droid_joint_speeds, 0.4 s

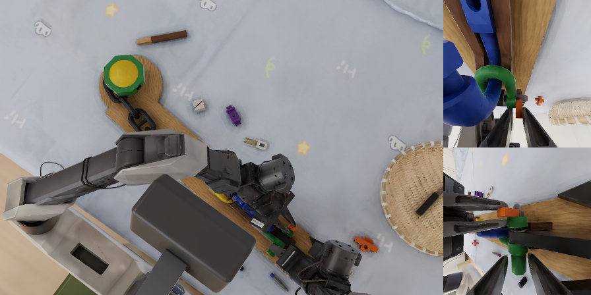R joints 18 98 -20 -24 31 26, 215 -159 63, 7 66 -75, -7 -75 -66, 30. L joints -52 134 -91 -1 -21 -140, 277 -146 79, -7 -76 -64, 100 -6 -4, 15. Camera 167 -38 1190, 15 11 -98, 58 -82 0

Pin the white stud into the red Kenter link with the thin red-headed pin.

[-0.21, -0.29, -0.11, 0.51, 0.12, -0.21, 0.69, 0.06, -0.21, 0.17, 0.09, -0.03, 0.04, 0.85]
